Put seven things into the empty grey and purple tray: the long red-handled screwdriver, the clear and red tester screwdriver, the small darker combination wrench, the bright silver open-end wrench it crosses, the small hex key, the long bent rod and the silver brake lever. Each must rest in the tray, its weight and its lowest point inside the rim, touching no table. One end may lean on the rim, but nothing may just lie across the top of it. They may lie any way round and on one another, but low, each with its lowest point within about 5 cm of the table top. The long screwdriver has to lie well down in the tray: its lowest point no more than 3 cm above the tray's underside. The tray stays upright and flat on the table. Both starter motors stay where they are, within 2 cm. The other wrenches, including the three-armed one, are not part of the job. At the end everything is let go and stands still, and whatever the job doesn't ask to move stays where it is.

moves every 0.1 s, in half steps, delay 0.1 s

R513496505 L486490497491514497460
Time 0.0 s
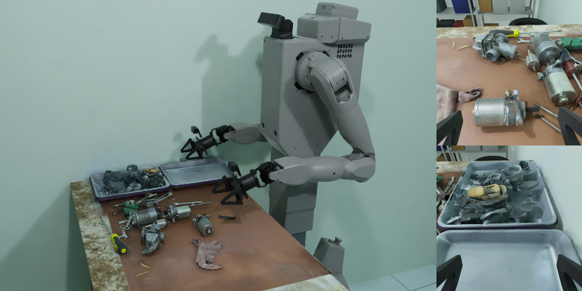C520 R458689739412538470468500595089e611676786 L497686621411533468467501594089e645678677

R526488505499500504500 L474476495480526495460
R540482508498498506500 L468470489475534493460
R549486511499498504500 L469466487474532495473
R554484515498498506500 L470474496475534493488
R555482518497500508500e556458535 L470478496475532493500
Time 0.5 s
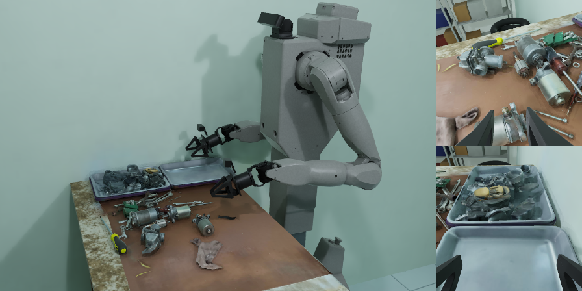C520 R467685741411533468466500594089e619671790 L490681620407534487492518598027e644678656

R561482520498500506500e559452538 L470478500475534493500
R563482518499498504500 L469478504475534493500
R564480517498498506500 L471480504475534493500
R564480517498498506500 L471482504475532493500
R562484516498498506500 L472484507474532495500
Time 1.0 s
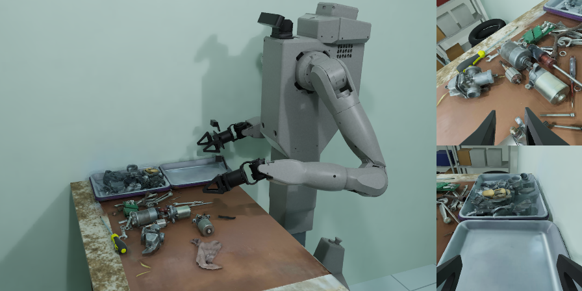C520 R481680745410527467466500594089e634659796 L483677621409541506522536591027e639673630

R560482517498498506500 L471484509476534496500
R553484517498500506500 L473488510477534494500
R550484516499500504500 L472488507475532493500
R543486511499500504500 L473486510474532495500
R527488508 L473488511476534496500
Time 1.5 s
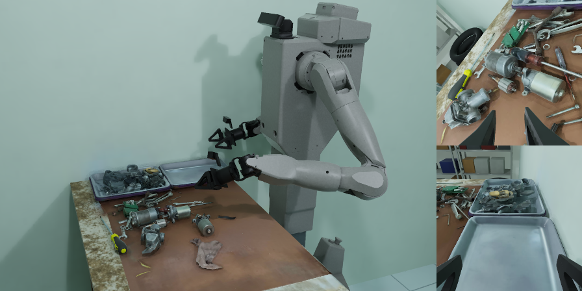C520 R494677749409522464463499593089e646647796 L477676624416550523549549572027e631666610

R514490507e545488361 L483490505485520499500
R515490505e540486323 L492492497493506502500
R510490508e526488369 L491498507490514499500
R506494506e515492412 L487506525481528493500
R501494504e506496453 L477500522477534494500
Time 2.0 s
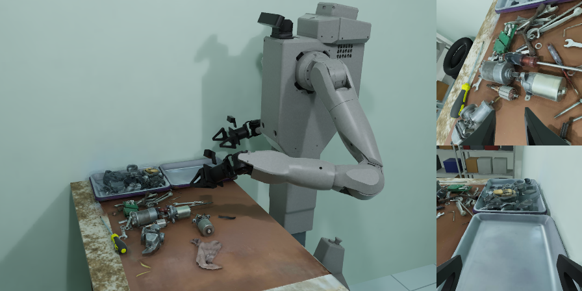C520 R498677749409522464463500593089e653644777 L475678629425557533565553555027e622661600

R497492501 L469482504475532498500
R496492499 L471488504476532496500
R498494499 L474496514476532496500
R498494499 L476500519476534496500
R498496499e499502508 L476500521478534496500
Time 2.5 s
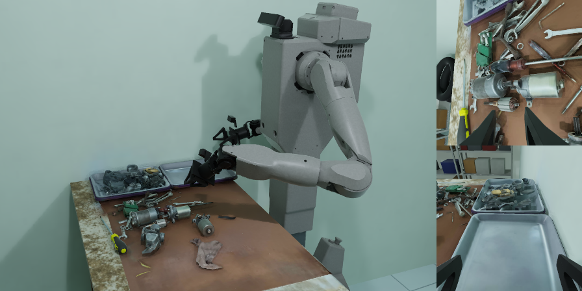C520 R498676750409522465464500593089e654643772 L469677631438568540578558523027e608655591

Re499502508 L476502519479532494500
L473498516478532496500
L474500518478532496500
L477504524479534494500
L479508524479534494500
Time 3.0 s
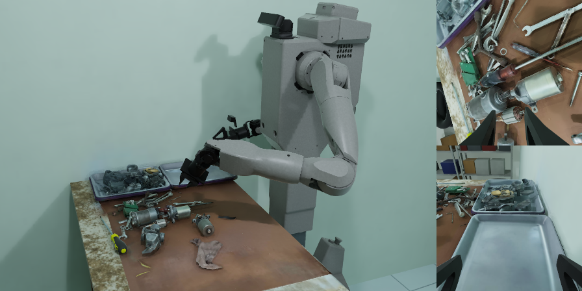C520 R497676750409521465464500593089e654643772 L464680635456580541584553488027e593652589

L477508524480532497500
L477508522478532496500
L479512522479534494500
L479514522479534494500
L479514522479534494500
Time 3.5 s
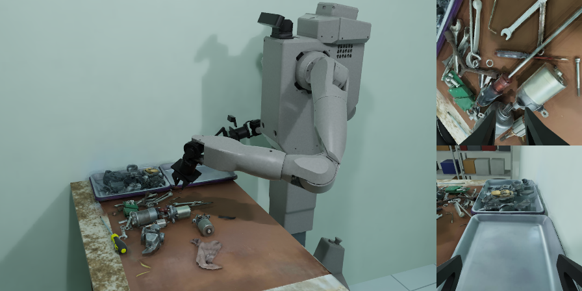C520 R497676750409521465464500593089e654643772 L460684640472589535578542455027e579651591

L482516521479534494500
L482518521480534495500
L483520519479534494500
L485522518479532494500
L485522518479532494500
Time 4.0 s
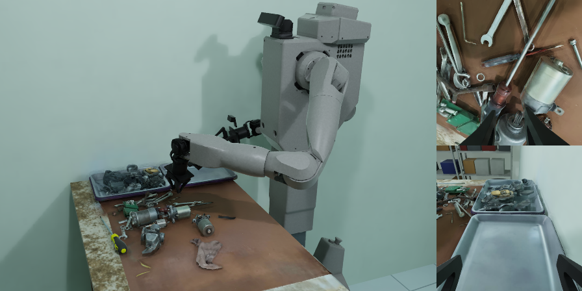C520 R497676750409521465464500593089e654643772 L457690643487596523563526427027e566648595

L485524518479534493500e449476507
L486526514479534493500e446468502
L482520508479534494500
L482518504478532496500
L485520507480530495500e454466503
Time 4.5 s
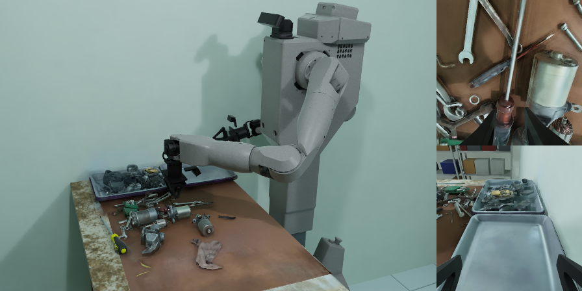C520 R497676750409521465464500593089e654643772 L454697645497600506541506409027e555644597

L495518513489522496500e463458491
L496512505494512498500
L489502494
L495508496e491478490
L504518501e492476487
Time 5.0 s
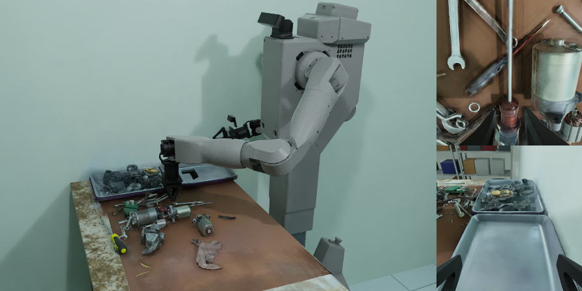C520 R497676750409521465464500593089e654643772 L453702646500600500532500405027e549639597

L502516501
L495506496
L500510500
L503508503e496490494
L503504503e496488494
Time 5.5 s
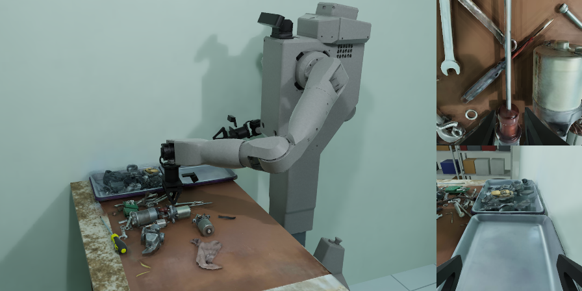C520 R497676750409521465464500593089e654643772 L453705647500600500531500405027e548637596

hold
hold
hold
L503502503
L503504503
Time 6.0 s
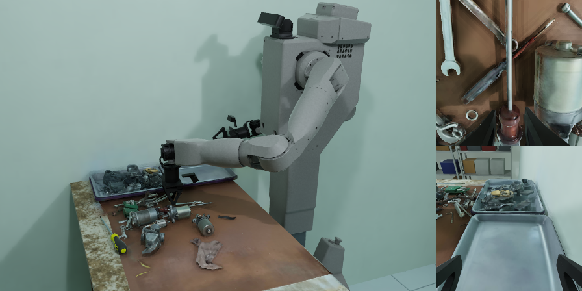C520 R497676750409521465464500593089e654643772 L453705646500600500531500405027e548636596

hold
L501514509
L498522512
L499520510
L503522510
L504524506e494492500
L502524501e491488497
L499514497
